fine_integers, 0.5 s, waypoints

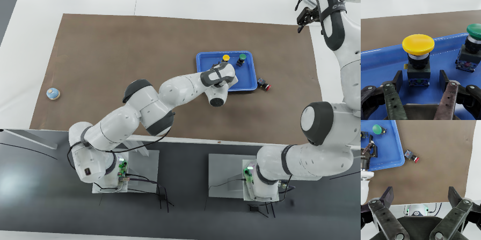R 502 -465 410, -6 -1 -100, -6 -100 2, 88. L 594 -198 17, 89 -20 -40, -22 -98 -1, 63. Camera -152 28 1127, 33 1 -94, 6 -100 1
50216,-46459,41000,31241,-978,-965,8844,59350,-19779,1656,25236,-2855,16444,6329

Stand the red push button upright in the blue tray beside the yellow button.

48250,-45752,32304,31564,-9214,352,8839,55462,-16258,7069,25199,-2695,16505,7128
